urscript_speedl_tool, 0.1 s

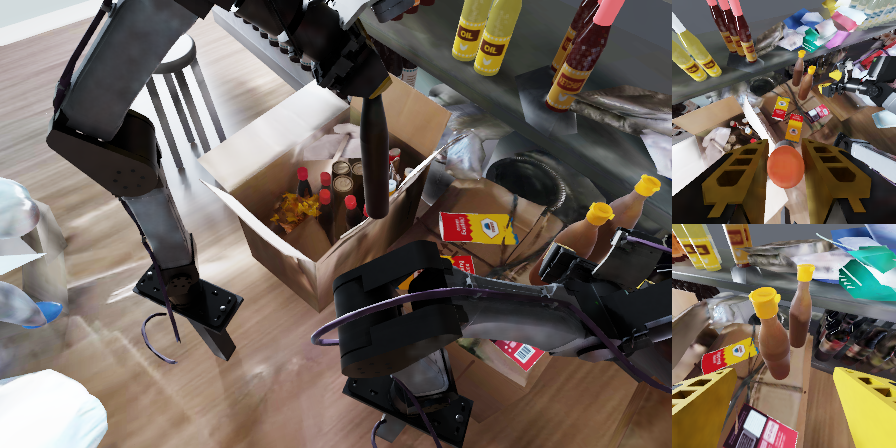R 407 561 318, 44 42 79, 87 1 -49, 93. L 53 308 450, 76 63 17, 22 -1 -97, 29. Camera 1094, 0 82 58, 100 0 0

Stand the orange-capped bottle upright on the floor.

speedl(in_tool([0.000, 0.000, 0.000, 0.00, 0.00, 0.00]), a=5) # right
rq_move(0) # right
speedl(in_tool([-0.027, 0.113, -0.016, -0.26, 0.00, 0.14]), a=5) # left
rq_move(255) # left
